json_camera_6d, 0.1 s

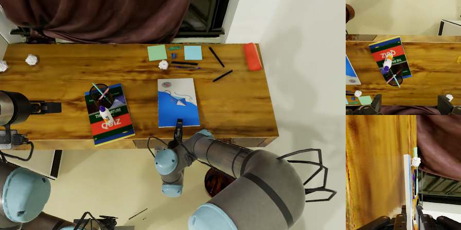R 30 35 1027, 11 -76 65, 4 -65 -76, 18. L -366 -23 655, -1 -6 100, -100 0 -1, 87. Camera 1011, 2 -42 -91
{"right": {"position": [0.030, 0.035, 1.027], "rotation": [-0.993, -0.110, 0.038, 0.043, -0.646, -0.762], "gripper": 0.018}, "left": {"position": [-0.366, -0.023, 0.655], "rotation": [-0.004, 0.998, 0.055, -1.000, -0.003, -0.014], "gripper": 0.087}}

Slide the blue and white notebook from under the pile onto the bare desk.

{"right": {"position": [0.032, 0.036, 1.039], "rotation": [-0.992, -0.118, 0.038, 0.077, -0.828, -0.555], "gripper": 0.038}, "left": {"position": [-0.366, -0.023, 0.655], "rotation": [-0.004, 0.998, 0.055, -1.000, -0.003, -0.014], "gripper": 0.088}}
